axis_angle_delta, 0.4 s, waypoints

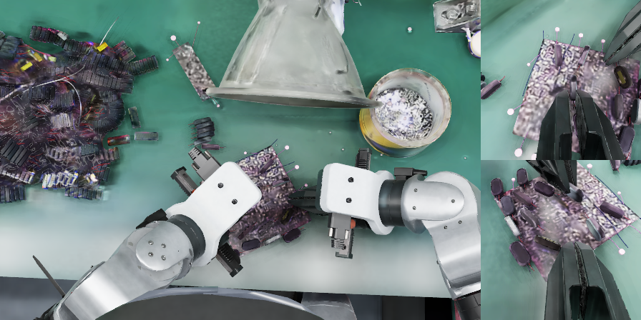R 201 -61 12, 7 82 -56, 100 -7 1, 0. L 201 -3 27, 50 -51 -70, -71 -70 0, 4. Camera 102 -1 711, 20 1 -98, 5 -100 0

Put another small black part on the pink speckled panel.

right position: -0.2 -0.1 -0.3; rotation: -0.74 0.53 -0.42 1.2
left position: -0.1 -0.2 -1.0; rotation: -0.04 -0.93 -0.37 0.5; gripper: 0.0
